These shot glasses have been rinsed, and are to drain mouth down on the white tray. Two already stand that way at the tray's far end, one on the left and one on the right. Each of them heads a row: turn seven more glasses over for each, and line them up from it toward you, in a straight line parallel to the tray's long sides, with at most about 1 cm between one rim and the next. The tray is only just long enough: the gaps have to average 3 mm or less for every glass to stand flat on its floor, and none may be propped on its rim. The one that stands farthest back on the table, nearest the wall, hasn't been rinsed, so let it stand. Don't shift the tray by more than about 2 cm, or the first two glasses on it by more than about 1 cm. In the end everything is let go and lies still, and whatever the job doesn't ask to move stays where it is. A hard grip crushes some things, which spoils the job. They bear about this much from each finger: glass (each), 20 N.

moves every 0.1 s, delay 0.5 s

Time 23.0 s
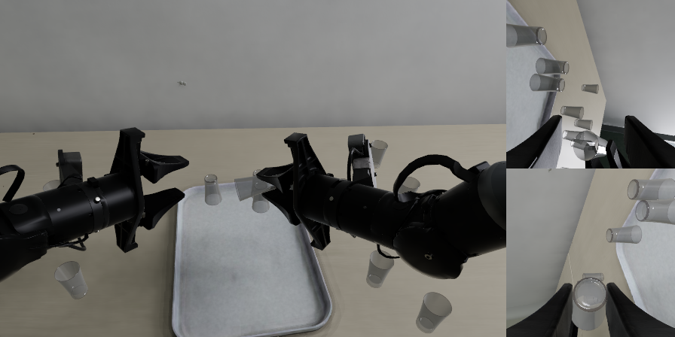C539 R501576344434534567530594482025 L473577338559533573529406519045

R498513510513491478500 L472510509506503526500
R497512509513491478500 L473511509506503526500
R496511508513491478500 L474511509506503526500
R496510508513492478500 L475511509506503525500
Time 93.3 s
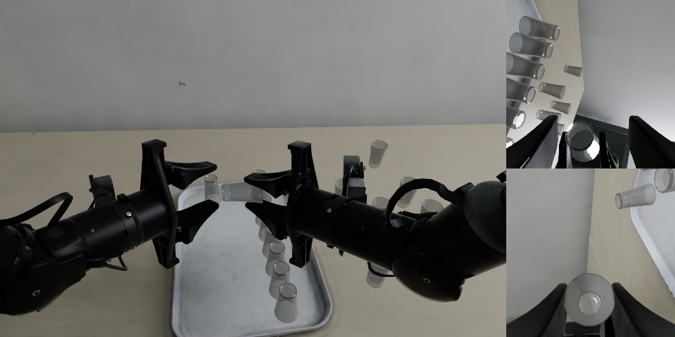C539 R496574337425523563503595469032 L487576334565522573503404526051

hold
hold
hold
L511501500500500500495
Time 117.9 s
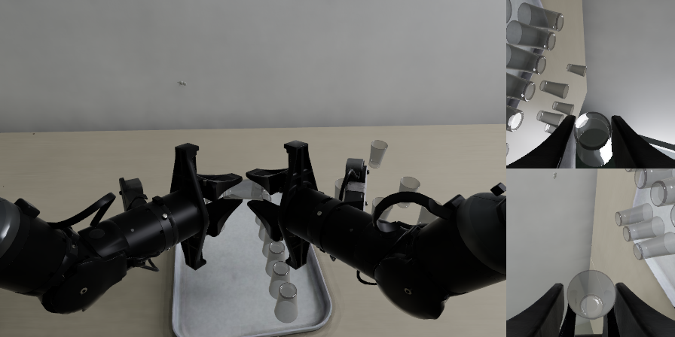C539 R500573339436526572505595470044 L495579336563524573506404527026

R544504505502500484500 L486507499504503516500
R540504504502500485500 L488510499504504515500
R541505504503500483500 L492512499504505517500
R542506505503500481500 L496514499505506519500
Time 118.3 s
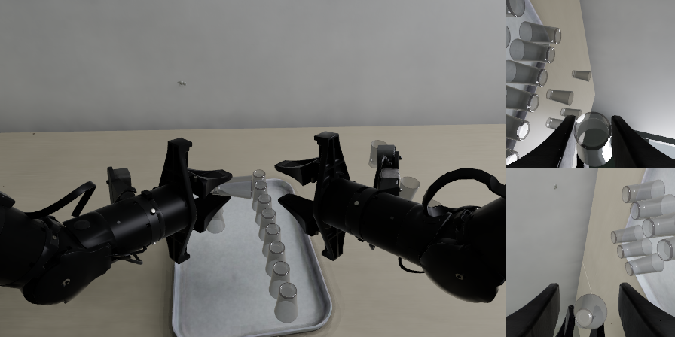C539 R510572340438530572514595472044 L490578337562527574516404522026

R535506504503500483500 L498512500504505516500
R537507505503500481500 L500513502505506517500
R540506507505500478500 L501515503505506520500
R531503507504500483500 L501513502504505516500
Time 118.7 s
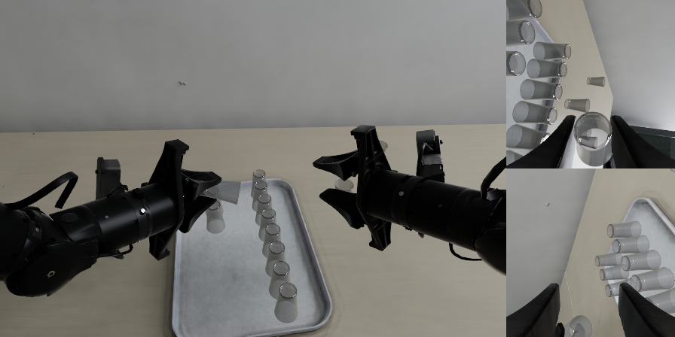C539 R523573342443538573527593474044 L487581337559534573532407517026

R531503508504499481500 L501514502504505517500
R534504509505499479500 L502516503505505518500
R539506510506500475500 L502517504506506521500
R540506510506500474500 L501517503506506523500
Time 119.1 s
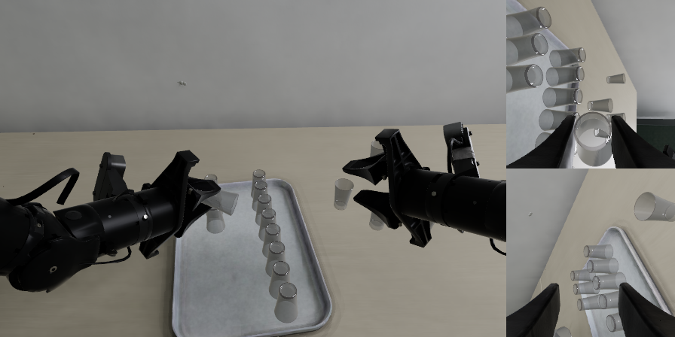C539 R534577342450546573545586476044 L486586337556541572551414509026

R539505510506500474500 L500516503506506523500
R538505511506501474500 L500516503506506523500
R536505510505501474500 L499515503506506523500
R535505510504501474500 L499514502506506523500
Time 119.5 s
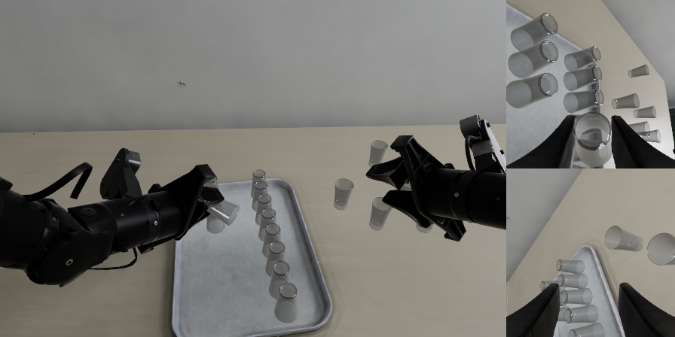C539 R543580343459553574562576480044 L486591338552548571567426500026

R532507509503501475500 L499512502506506522500
R530509508502500475500 L499512502506506522500
R526511506500499476500 L499511501506507522500
R522511505499499478500 L499510501505506520500
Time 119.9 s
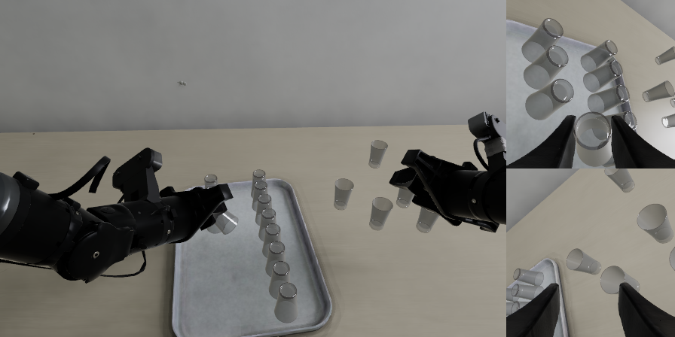C539 R553584345473559576581557485044 L485596340544555571584446490026

R516508504499499485500 L500507500503505514500
R511507504499498487500 L500506500503504513500
R508507503498498488500 L500505500503504512500
R508507503498498488500 L500505500503504513500
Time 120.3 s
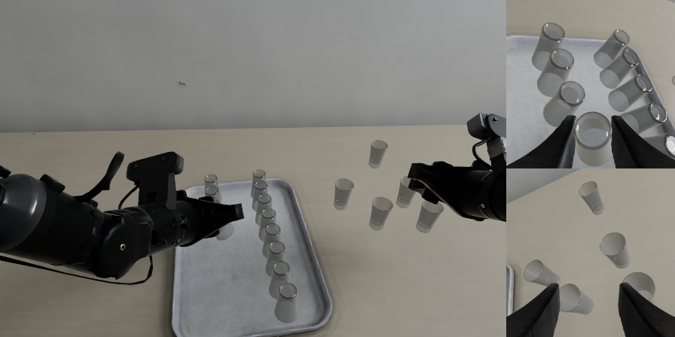C539 R562589347488562578594533488044 L484600341535559573593470479026

R506506503498499491500 L500504501502503509500
R505506503498498491500 L500503501502503509500
R503507502498497490500 L500503501503503510500
R503508502498497489500 L501503501503503511500
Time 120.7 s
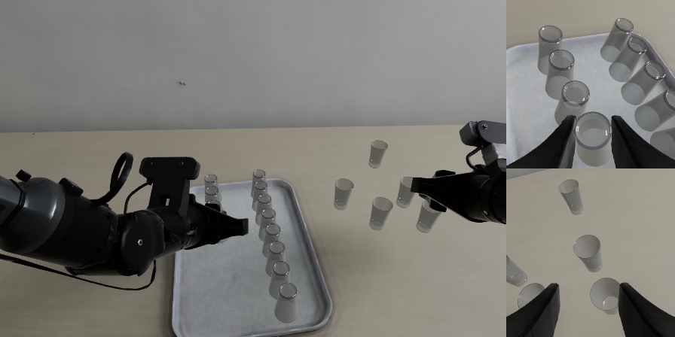C539 R565592347496564577598517491044 L483602341529561574595487473026

R503505502499498493500 L500502501503502507500
R502502502499499496500 L500499502502500503500
R501499503 L500498502
R501499503 L500498501
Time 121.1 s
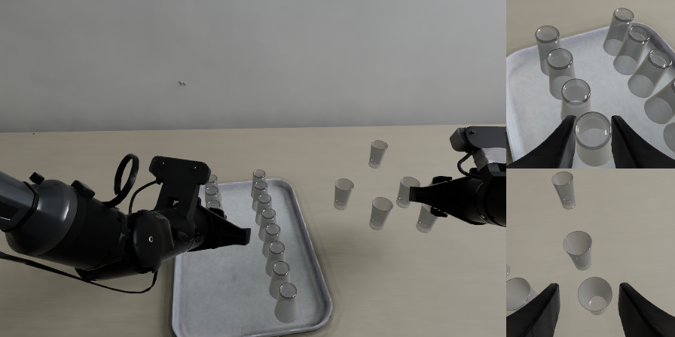C539 R567595347501565576600507493044 L483604341526563574595499468026

R501499503
R501499502 L500498501
hold
hold
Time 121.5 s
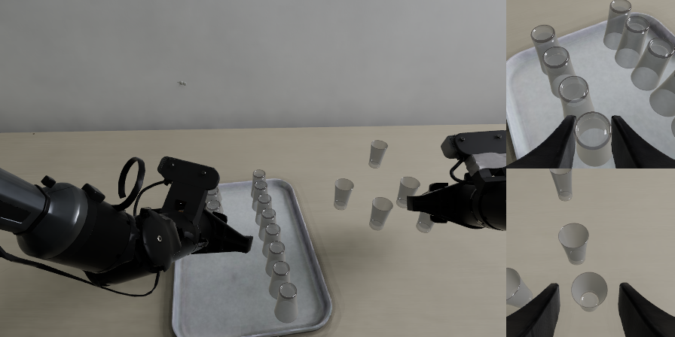C539 R567597347503566575600500495044 L483604341523563574594505466026

hold
hold
hold
R500510504 L500504501501500501500
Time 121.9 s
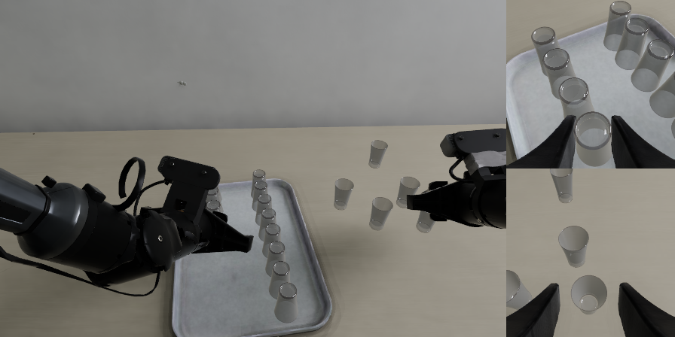C539 R567597347503566575600500496044 L483604341523562575594506466026

R500519508 L499508502502500501500
R500521510501501501495 L499509503
R500518511502501501495 L500507502502500501500
R500511509503500501494 L500504501
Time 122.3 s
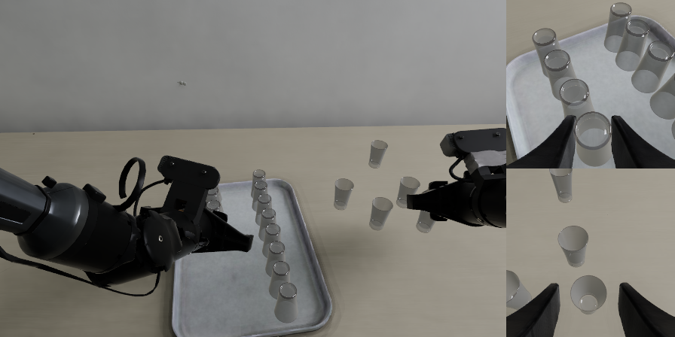C539 R567597347503566575600500495044 L483604341523562575594506467026

R500507508 L500502500
R499502505502501501494
R499499504502500500494
R500497503502500500494 L501501499
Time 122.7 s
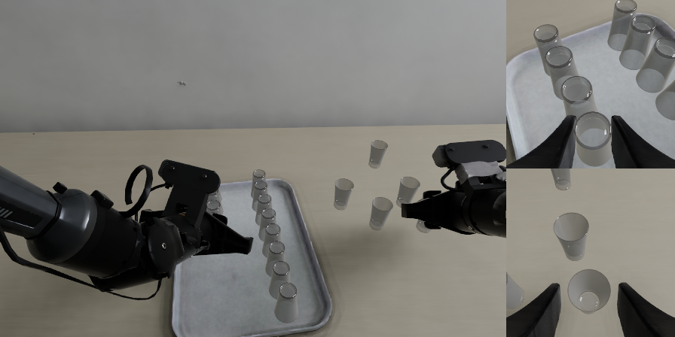C539 R567604349503568573600500496040 L482606342521561576594507468026

R500497502
R500497502
R500497502
R496483501502502504507 L500501499500500500516
